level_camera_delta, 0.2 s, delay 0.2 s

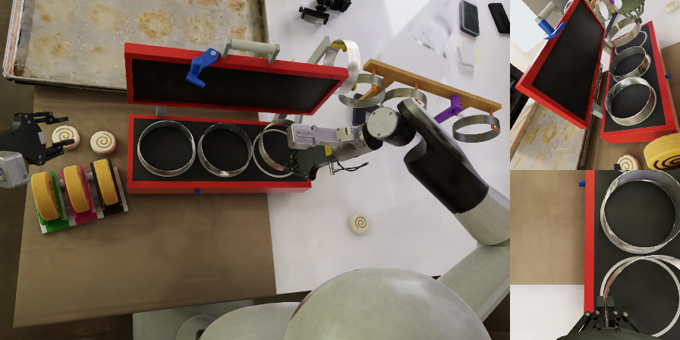R 300 718 267, -45 89 -5, -9 1 100, 3. L -167 653 267, 68 47 57, 26 57 -78, 34. Camera 864, 28 91 32, 96 -29 0

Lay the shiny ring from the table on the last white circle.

R500539500500500500497 L500500500500500500499
